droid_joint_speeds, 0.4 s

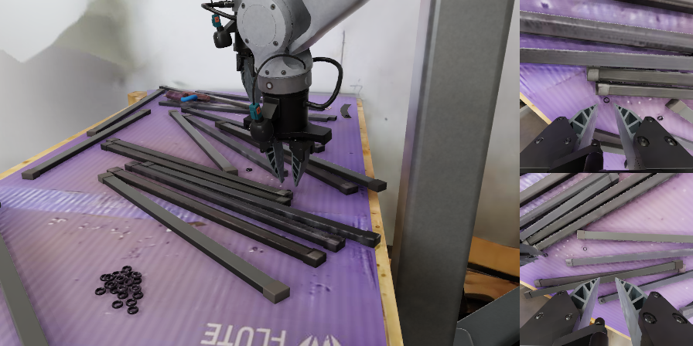R joints -59 -56 11 -75 74 55 -24, 305 -145 116, 0 0 -100, 55 -83 0, 24. L joints 91 -94 -66 -55 -95 4 55, 216 15 26, -7 -16 -99, 91 -42 0, 25. Camera 138 737 314, 16 -92 -36, -98 -18 0

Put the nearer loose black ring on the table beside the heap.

[0.00, 0.00, 0.00, 0.00, 0.00, 0.00, 0.00, 0.71, -0.05, -0.01, 0.00, 0.13, 0.00, 0.01, -0.08, 0.71]
